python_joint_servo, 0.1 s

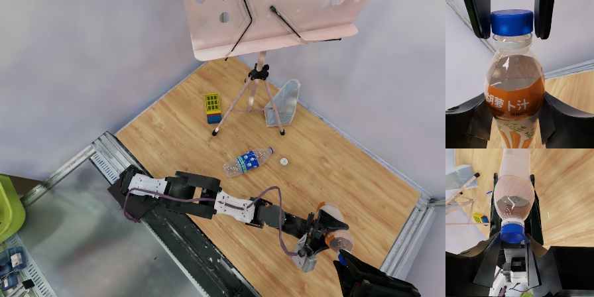R joints -16 69 76 -66 -24 47, 272 -288 254, 56 25 -79, -64 -48 -61, 29. L joints -61 143 93 69 10 39, 332 -282 187, 32 -89 33, -62 -46 -63, 52. Camera 151 -2 750, 24 23 -94, 69 -73 0
right.servo_j([-0.272, 1.212, 1.326, -1.144, -0.415, 0.819])
right.gripper.move(0.029)
left.servo_j([-1.058, 2.488, 1.617, 1.212, 0.167, 0.682])
left.gripper.move(0.052)

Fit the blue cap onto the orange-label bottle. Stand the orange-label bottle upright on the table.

right.servo_j([-0.271, 1.212, 1.325, -1.135, -0.400, 0.819])
right.gripper.move(0.000)
left.servo_j([-1.056, 2.481, 1.611, 1.210, 0.159, 0.681])
left.gripper.move(0.012)
